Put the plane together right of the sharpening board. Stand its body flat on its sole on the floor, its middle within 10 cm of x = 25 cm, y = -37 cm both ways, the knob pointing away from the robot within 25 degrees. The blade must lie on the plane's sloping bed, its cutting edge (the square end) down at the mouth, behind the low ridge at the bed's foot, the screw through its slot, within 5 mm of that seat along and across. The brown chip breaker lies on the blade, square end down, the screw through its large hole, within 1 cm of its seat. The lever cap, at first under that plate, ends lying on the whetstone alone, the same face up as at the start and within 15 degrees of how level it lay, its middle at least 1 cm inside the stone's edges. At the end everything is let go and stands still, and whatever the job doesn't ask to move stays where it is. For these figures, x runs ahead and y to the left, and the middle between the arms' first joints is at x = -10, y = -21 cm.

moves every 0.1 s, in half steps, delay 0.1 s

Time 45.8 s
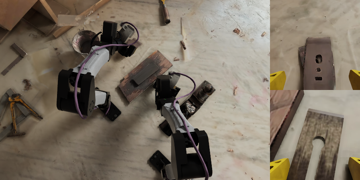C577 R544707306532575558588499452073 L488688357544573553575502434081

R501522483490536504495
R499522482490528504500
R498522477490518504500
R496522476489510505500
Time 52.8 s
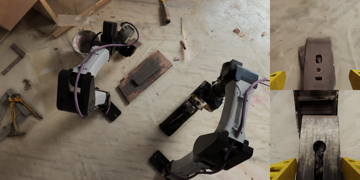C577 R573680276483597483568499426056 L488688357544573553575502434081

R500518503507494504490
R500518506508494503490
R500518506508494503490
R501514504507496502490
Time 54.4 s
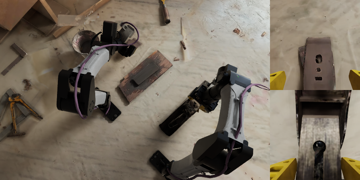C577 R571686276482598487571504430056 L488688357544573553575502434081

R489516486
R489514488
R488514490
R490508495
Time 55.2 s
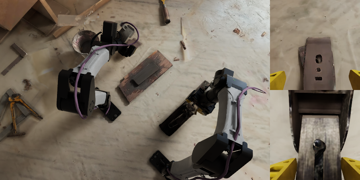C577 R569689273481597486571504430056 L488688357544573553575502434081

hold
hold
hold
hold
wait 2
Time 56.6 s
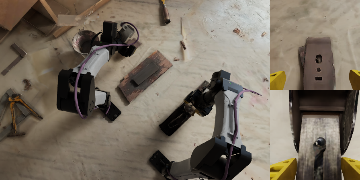C577 R567691272483598489570504429056 L488688357544573553575502434081

R500512497499500499490
R501514499
R503516500500500497490
R503514500500500497516
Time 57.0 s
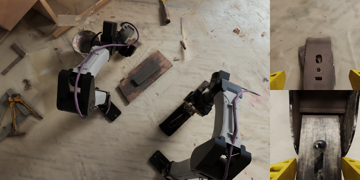C577 R568692272484598490570504429056 L488688357544573553575502434081

R501510499499500499516
R501506499499498499514
R503506500
R503506500
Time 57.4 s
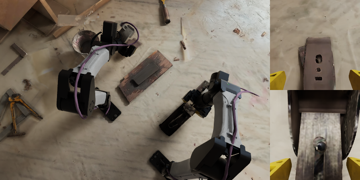C577 R567692272484598490570504429071 L488688357544573553575502434081

R503506500
R513498507
R519488515
R530472524
R536462529
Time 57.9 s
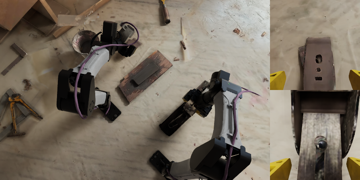C577 R568690274485598492570505429071 L488688357544573553575502434081

R533466521493498501500
R531474509487498504500
R519492496484498504500
R513506490484496504500
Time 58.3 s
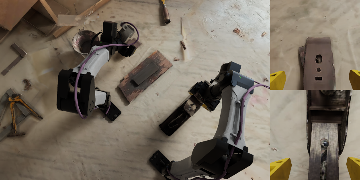C577 R572681280486599496570507429071 L488688357544573553575502434081

R506518486486496505500
R507522490489496502500
R510522496491498503500
R513522499493498501500
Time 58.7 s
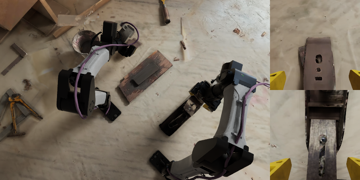C577 R572680279485599493570506429071 L488688357544573553575502434081

R513520499493498501500
R511520498493498501500
R511522498493498501500
R513522499493498501500
R511522498493498501500
R511520498493498501500
R513522499493498501500
R530504474507502502500 L506524503
R548488449521504502500 L511548506499502499500
R576472415539508504510 L513562507
R595452402557510502510 L511560506
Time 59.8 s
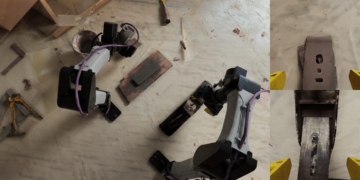C577 R575680272482598496567510426073 L488692357544574551575501434081

R602454398566508501511 L511540509506502497495
R601464403566502501506 L511526512509502497495
R590476415562496499508 L511512512507502496500
R581480426559492499506 L510504507507502496500
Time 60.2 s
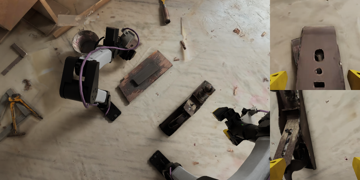C577 R592671251483595528555532423087 L489701357544575550575500434077

R560484447551488499506 L510498505506502497500
R546484462544488497500 L508500500
R522492485530486499500 L508502500
R510500502518486502500 L509502497
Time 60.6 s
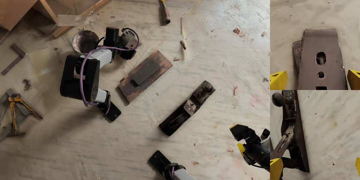C577 R602667238487586549553548430094 L489700359544573552575501434077

R505504511510488502500 L509502497
R508506509507492502500 L509502497
R510508507506494503500 L507502496
R510508507504494502500 L509502497
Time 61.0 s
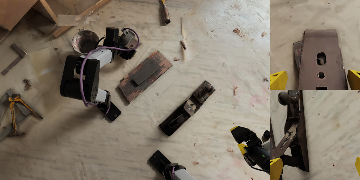C577 R602667238485584552556551434094 L489700359544573552575501434077

R511508506503496503500 L507502496
R511508506 L509502497
R511508506 L509502497
R511508506 L509502497
R511508506 L507502496
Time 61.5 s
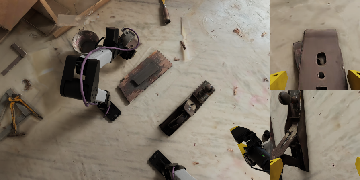C577 R602667238485584553556551435094 L489700359544573552575501434077

R510506505 L507502496
R506504503 L506504497
R503498503 L506504497
L506504497
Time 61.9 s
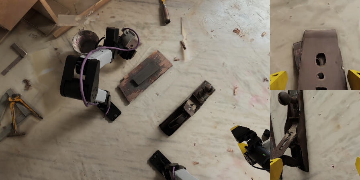C577 R603668239483583553556552436094 L489700359544573552575502434077

L506504497
L506504495
L504504496
L504502496
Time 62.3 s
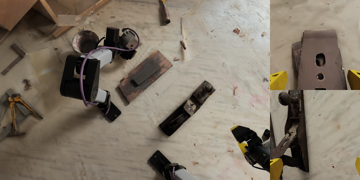C577 R603668239483583553556552436094 L489701359544573552575502434077

L504502499
L504500499
L504500499
L509502495499500499494
L512500492499500499494
L509502492499500499493
L503500494501498499495
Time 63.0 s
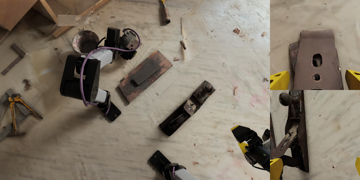C577 R603668239483583553556552436094 L491701358545573551574501433070

hold
hold
hold
hold
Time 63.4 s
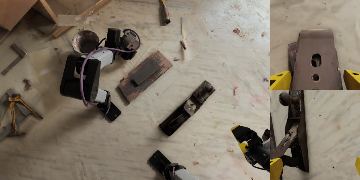C577 R603668239483583553556552436094 L491701358545573552575501433067

L500498497500500500475
L501498499500500500475
L504500496497502500484
L503500497497502500484
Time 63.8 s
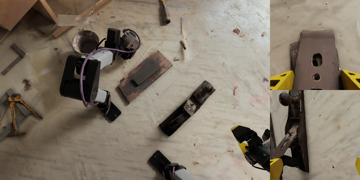C577 R603668239483583553556552436094 L490701358544573553575502434059

L503500497499502499484
L506458497
L509416497499502501490
L533386474496502504490
L558370459496502507490
L577388430488502511490
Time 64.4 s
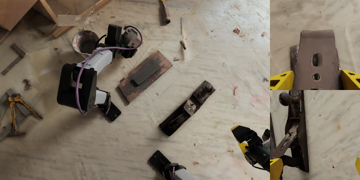C577 R603668239483583553556552436094 L494690355545573551574502432059

L579414409481498515490
L578444402475492520490
L575458402474488525490
L578460408477486525490
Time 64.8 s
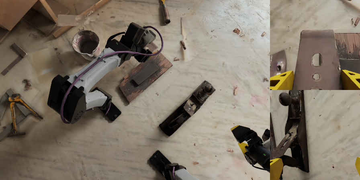C577 R603668239483583553556552436094 L512676340545579542567501426059

L579464412479484525490
L582470412481484526490
L585474412484484526490
L586478413485484525490
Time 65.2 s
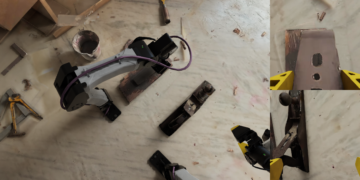C577 R603668239483583553556552436094 L530671322537588530564499424059

L586482413485484525490
L586486411485486525490
L586488411485488525490
L588494409485490525490
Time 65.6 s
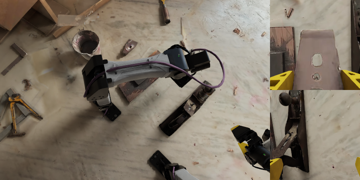C577 R603668239483583553556552436094 L549669304527594521564499423059

L585498406485492528490
L575508413485492525490
L565518417485494522490
L542534430488494519490
